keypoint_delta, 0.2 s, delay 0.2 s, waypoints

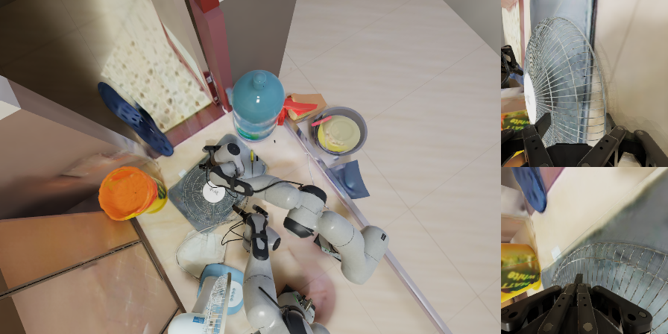R -284 1124 180, -58 80 -14, 78 59 19, 0. L -78 1155 -58, -58 69 44, 56 72 -41, 87. Camera 1191, 0 99 17, 100 0 0

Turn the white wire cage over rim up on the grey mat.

R502501500501502501501502501 L512486490466479523491464504
